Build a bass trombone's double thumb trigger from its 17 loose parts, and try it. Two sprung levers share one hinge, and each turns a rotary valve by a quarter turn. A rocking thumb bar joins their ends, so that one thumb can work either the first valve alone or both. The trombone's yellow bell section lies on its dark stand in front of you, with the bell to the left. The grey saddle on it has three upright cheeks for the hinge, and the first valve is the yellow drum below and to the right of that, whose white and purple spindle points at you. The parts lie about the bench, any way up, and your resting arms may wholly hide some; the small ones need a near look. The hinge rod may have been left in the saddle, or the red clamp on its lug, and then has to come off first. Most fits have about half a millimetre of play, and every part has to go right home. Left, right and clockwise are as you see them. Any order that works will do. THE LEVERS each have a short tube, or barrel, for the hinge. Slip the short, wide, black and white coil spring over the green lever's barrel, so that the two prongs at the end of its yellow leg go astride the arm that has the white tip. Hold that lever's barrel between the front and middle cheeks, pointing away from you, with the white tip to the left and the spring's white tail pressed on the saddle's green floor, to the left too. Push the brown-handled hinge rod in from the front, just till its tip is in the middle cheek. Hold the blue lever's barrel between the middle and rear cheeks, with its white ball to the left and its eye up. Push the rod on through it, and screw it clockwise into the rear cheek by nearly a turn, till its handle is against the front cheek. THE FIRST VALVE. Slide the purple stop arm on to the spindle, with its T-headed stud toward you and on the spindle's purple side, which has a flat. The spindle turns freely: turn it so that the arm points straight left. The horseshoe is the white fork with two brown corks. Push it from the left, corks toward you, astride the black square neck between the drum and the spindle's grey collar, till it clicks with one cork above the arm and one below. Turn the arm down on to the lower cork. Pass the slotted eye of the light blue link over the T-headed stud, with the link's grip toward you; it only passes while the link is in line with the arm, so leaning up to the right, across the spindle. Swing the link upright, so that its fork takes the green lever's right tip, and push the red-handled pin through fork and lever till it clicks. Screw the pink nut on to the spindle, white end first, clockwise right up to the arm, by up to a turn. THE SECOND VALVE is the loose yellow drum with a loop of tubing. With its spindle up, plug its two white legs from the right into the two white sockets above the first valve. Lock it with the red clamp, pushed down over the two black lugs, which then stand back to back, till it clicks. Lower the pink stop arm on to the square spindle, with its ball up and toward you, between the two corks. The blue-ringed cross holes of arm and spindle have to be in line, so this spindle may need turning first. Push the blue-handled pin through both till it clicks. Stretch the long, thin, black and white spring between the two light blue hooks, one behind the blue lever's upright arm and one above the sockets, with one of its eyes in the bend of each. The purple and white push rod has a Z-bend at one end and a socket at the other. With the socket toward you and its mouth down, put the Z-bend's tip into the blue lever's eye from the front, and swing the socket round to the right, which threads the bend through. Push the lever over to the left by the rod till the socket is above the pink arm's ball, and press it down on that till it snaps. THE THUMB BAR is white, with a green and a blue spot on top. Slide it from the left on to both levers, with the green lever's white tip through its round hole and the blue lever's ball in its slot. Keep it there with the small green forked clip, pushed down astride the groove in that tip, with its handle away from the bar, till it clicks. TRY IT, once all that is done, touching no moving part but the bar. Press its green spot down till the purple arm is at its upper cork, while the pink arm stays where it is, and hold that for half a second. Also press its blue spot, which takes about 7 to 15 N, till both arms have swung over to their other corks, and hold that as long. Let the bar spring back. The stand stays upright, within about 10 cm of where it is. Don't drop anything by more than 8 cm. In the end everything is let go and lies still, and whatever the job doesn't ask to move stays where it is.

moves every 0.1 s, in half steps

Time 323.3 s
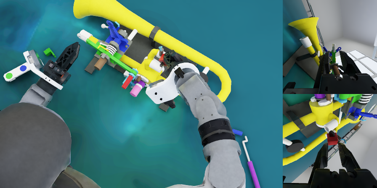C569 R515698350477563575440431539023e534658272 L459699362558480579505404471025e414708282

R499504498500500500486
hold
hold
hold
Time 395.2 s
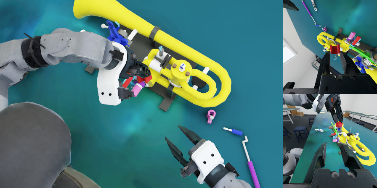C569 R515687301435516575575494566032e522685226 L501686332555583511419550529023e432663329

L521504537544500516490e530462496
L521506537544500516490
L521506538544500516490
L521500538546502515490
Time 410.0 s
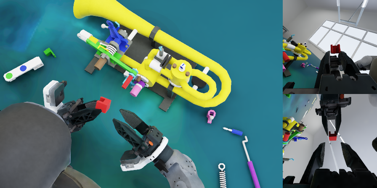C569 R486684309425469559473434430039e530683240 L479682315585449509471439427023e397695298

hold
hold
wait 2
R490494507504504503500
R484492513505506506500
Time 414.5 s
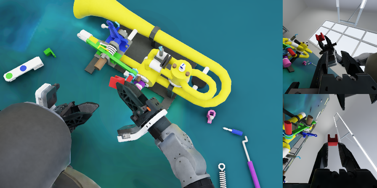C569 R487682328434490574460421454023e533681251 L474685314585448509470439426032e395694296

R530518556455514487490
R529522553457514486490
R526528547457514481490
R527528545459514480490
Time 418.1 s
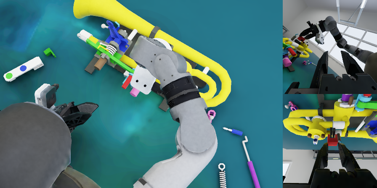C569 R514694349525587542415499553023e522654290 L473685314585449509471439426032e394694296

R499494503
R499494503
hold
hold
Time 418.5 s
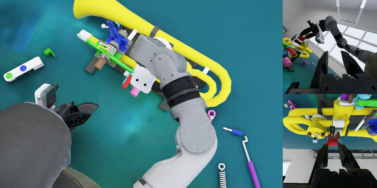C569 R514693350525587543415499553023e522654290 L473685314585449509471439426032e394694296

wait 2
R501502502496502502490
R502502504496504504490
R501508502496504506490
R499514498498502505490
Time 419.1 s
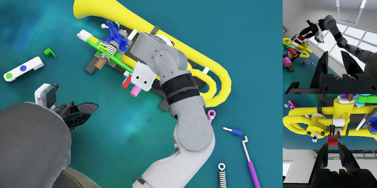C569 R514693350526587542416498555023e521654290 L473685314585449509471439426032e394694296

R496518497
R499520498
R501520497
R502520499
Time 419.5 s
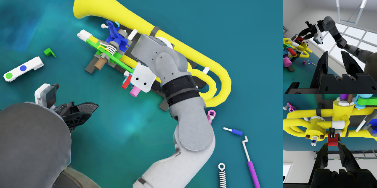C569 R514695350524588541417497555023e521655290 L473685314585449509471439426032e394694296

R501520497
R502520499
R498522496
R497526495496500500490
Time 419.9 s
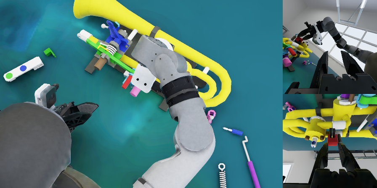C569 R514696351525587542417497556023e521655290 L473685314585449509471439426032e394694296

R497530490492500502490e498502501
R498532487489498501490
R496532487490498503490
R495534485490498503490
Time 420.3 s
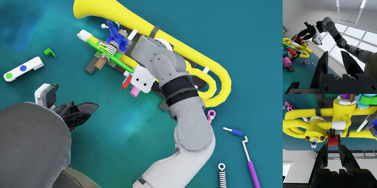C569 R514696351526587543417498555023e521655290 L473685314585449509471439426032e394694296

R496538482488498504490
R496540484488498504490
R497544481486500503490
R496548479484498504490
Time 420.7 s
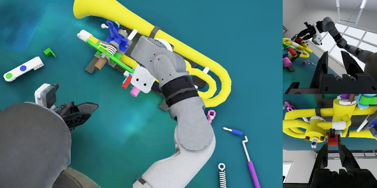C569 R514696351526587543417497555023e521655290 L473685314585449509471439426032e394694296

R500500500500500500490
R500500500
R501508497
R501508497
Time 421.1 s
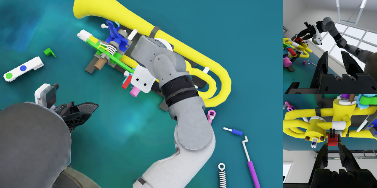C569 R514696351526587542417497555023e521654290 L473685314585449509471439426032e394694296

R500512496494500501490
R501518493491500500490
R500522491489498501490
R499526489489500501490
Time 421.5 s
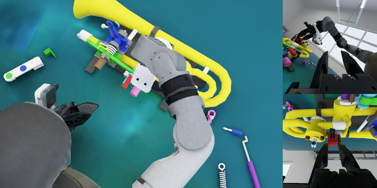C569 R514696351525587541416498555023e521654291 L473685314585449509471439426032e394694296

R498530487489500501490
R499536485487500502490
R498540483487500502490
R499544480486500503490
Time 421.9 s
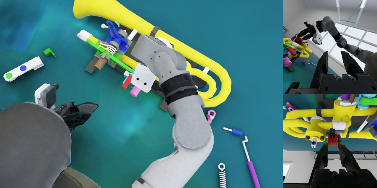C569 R514696351525588541416499555023e520654291 L473685314585449509471439426032e394694296

R497542481487500502490
R496546479486500503490
R497550477484498504490
R497550477484498504490
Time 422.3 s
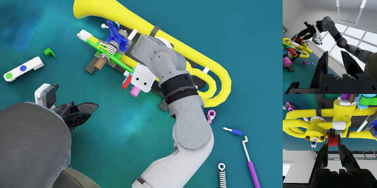C569 R514696351526588541417499555023e520654291 L473685314585449509471439426032e394694296

R497554477484498504490
R496556475481500503490
R496558475481500503490
R500500500500500500490
R500500500
R498510496
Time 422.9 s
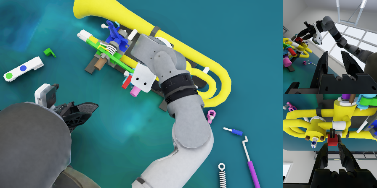C569 R514696351526588541416499555023e520654291 L473685314585449509471439426032e394694296

R500510496
R501508493496500500490
R499504489494500501490
R499510489494500501490
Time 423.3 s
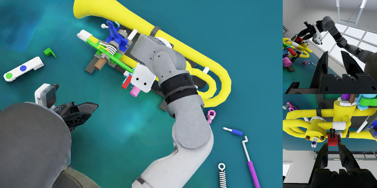C569 R514696351526588540416499555023e520654291 L473685314585449509471439426032e394694296

R495516489
R497520490
R498524492
R499528489492498502490
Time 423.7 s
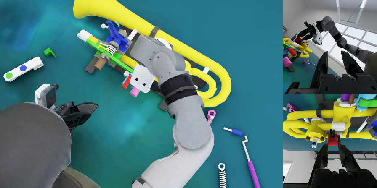C569 R514696350526588540417499555023e520654291 L473685314585449509471439426032e394694296

R500532487489498501490
R498536483489498501490
R497540481487498502490
R498534483489498501490
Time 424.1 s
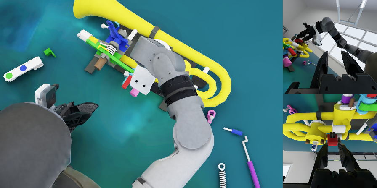C569 R513698350525588540416499555023e521655291 L473685314585449509471439426032e394694296

R500536482487498502490
R500536482487500502490
R499540480487500500490
R497544477485498501490
R497546477485498501490
R497544477486498503490
R500544478486498503490
R500544478486498503490
R500544478485498501490
R499544476485498501490
R499544476485498501490
R497544477485498501490
R500544478485498501490
R503526487491500500490
R503508496497502499490
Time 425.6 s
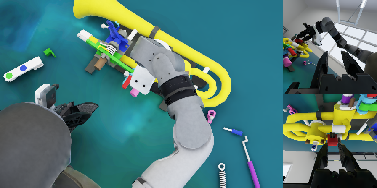C569 R513698350525588539417499555023e520655291 L473685314585449509471439426032e394694296

R504510494497500499514
R504512494496500500505
R502512495
R505512493
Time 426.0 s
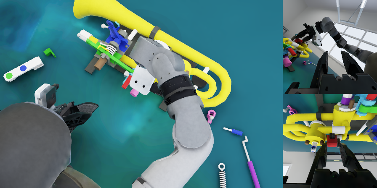C569 R513699350525589539416500554028e520655291 L473685314585449509471439426032e394694296

R505510493
R504510494
R505510493
R504508496
R504506496
R504506496
R504506496
R504504496
R504506496
R504506496
R504504496
R499488489
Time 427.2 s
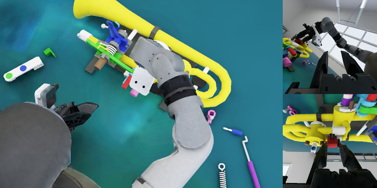C569 R513699349525589539416500554027e521655290 L473685314585449509471439426032e394694296

R495470480
R502436463507506501500
R511406454518510500500
R528414466513522498500
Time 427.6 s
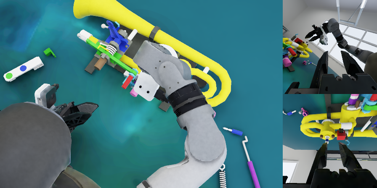C569 R518690342530587538420501561027e525651285 L473685314585449509471439426032e394694296

R513438489503524505500
R510478502499518507500e489468501
R512500501501512506500e497476495
R504516500
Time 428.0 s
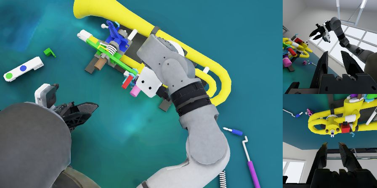C569 R521686341533588535427500568027e526647284 L473685314585449509471439426032e394694296

R498518501
R497510504
R498506505
R498502505506500499500e500488496
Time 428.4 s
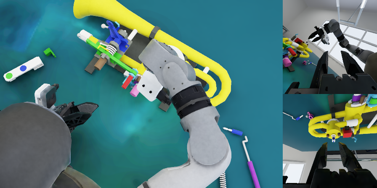C569 R521690340532589534427500569027e526648283 L473685314585449509471439426032e394694296

R501502506506500499500e500486496
R500504504
R494502505
R494494505505498502500
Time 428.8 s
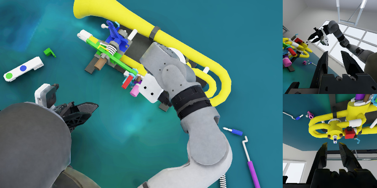C569 R522691340533588534428501569027e526647283 L473685314585449509471439426032e394694296

R494492505505498502500
R493492508505498502500
R493492508
R493492508
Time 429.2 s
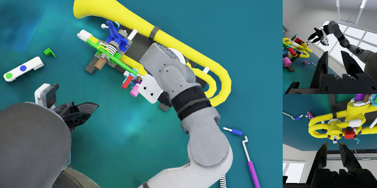C569 R522691340533588535427500569027e526647283 L473685314585449509471439426032e394694296

R495494507
R496494506
R497494504
R499496503
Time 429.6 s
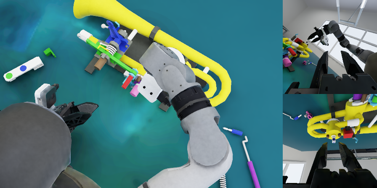C569 R521691340532588536427499569027e526647283 L473685314585449509471439426032e394694296

hold
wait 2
R503506505502502499495
R505514511502502499495
R508518512
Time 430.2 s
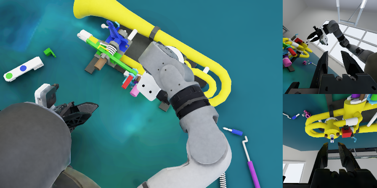C569 R521691342532587537427497569023e526647283 L473685314585449509471439426032e394694296

R512516505
R510516502
R508516503500502500500
R506518504
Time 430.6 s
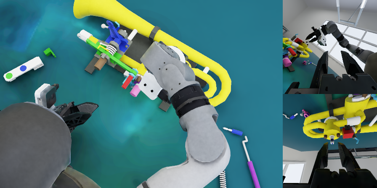C569 R522693343532587538427497569023e526648284 L473685314585449509471439426032e394694296

R509516504
R509516504
R508514503
R506512499
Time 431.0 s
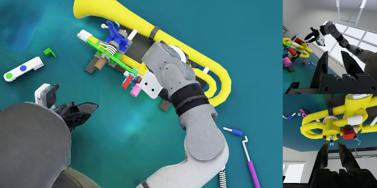C569 R523695344532587538428496569023e525649285 L473685314585449509471439426032e394694296

R505508497
R504508496497502499484
R504508496497502499484
R503508496497502499493
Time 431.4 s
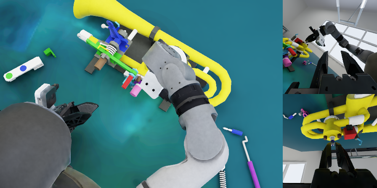C569 R523695344533587537428497570009e526649285 L473685314585449509471439426032e394694296

R501506497
R501506497
R499506498
R499506498
R501506497
R501506497
R499506498
R499506498
R502506499
R499504498
R499506498
R500506500500484500500
R500504500500470500500
R498504501500458500500
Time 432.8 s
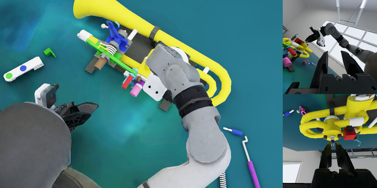C569 R523695344528587541421496562009e526649283 L473685314585449509471439426032e394694296

R497506499499456498500
R497506499499456498500
R500506500499456498500
R500506500499456498500
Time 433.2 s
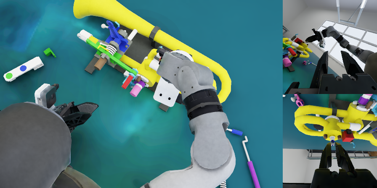C569 R523695344516586548408496538009e528648281 L473685314585449509471439426032e394694296

R499506498499456498500
R499506498501456497500
R499506498500456496500
R500506500500458496500
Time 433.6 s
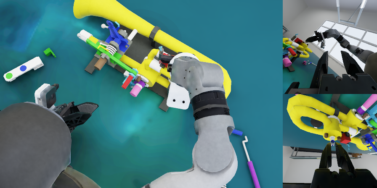C569 R523695344503586551401496512009e528647280 L473685314585449509471439426032e394694296

R499506498498458496500
R500506500498458496500
R500506500498456496500
R502506499500456496500
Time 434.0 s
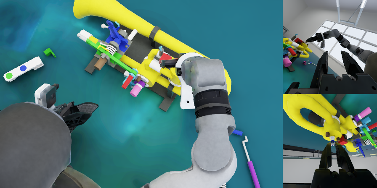C569 R522695344490586550401496486009e528646280 L473685314585449509471439426032e394694296

R502506499500456496500
R500506500500456496500
R502506499500456496500
R502506499500472496500
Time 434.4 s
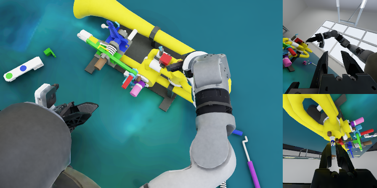C569 R522695344477585547408496462009e527646281 L473685314585449509471439426032e394694296

R503506501500488496500
R500506500
R500506500
R500506500
R500506500
R500506500
R500506500
R500502500
R500500500500500500500
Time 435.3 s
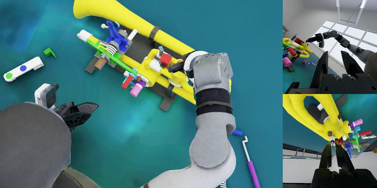C569 R522695344476585546409497459009e527646281 L473685314585449509471439426032e394694296

R500502500500500500514
R500502500500500500514
R503500501500500500509
hold
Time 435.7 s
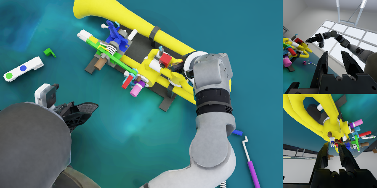C569 R522695344475585546409496458022e527646281 L473685314585449509471439426032e394694296

R503498501
R503498501
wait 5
R505482493
R508466485
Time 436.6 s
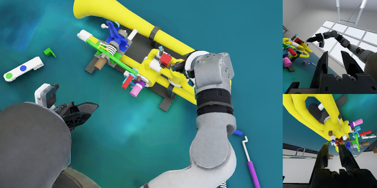C569 R523693344476585547409497459022e528645279 L473685314585449509471439426032e394694296

R512468456499510498500
R511482432497520499500
R497492432496520502500
R490506436497520504500
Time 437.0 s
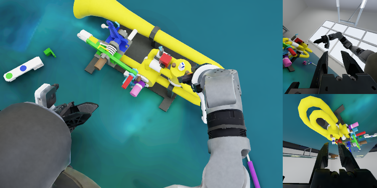C569 R527689333484585550404499470022e532642269 L473685314585449509471439426032e394694296

R498518434497524504500
R502520441497522504500
R502536450496524504500
R514548453496528502500
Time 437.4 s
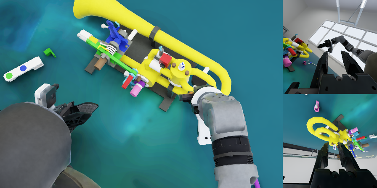C569 R530693323493586551401500487022e534643259 L473685314585449509471439426032e394694296

R512542462497526504500
R516550474497522504518
R522562482497524504518
R530568480499528503510
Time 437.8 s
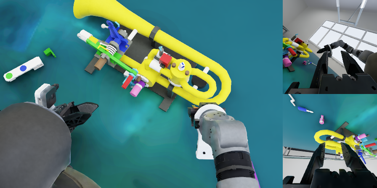C569 R535702318501586550400500502039e535646255 L473685314585449509471439426032e394694296

R530564492499526503500
R527560500501522502500
R524554504499518503500
R523544502501516502500
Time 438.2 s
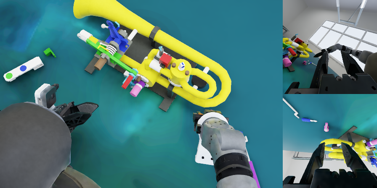C569 R539712317507586550401500514040e536649256 L473685314585449509471439426032e394694296

R519536502501512502500
R514530502499510503500
R512526501498508501500
R511522499498506501500
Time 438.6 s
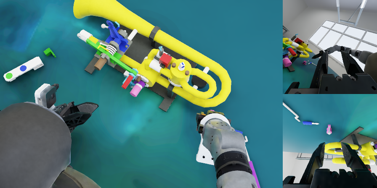C569 R542717318510586550402500519040e537651258 L473685314585449509471439426032e394694296

R508520498498506501500
R506518499
R505518497499504503500
R506520495499506503500
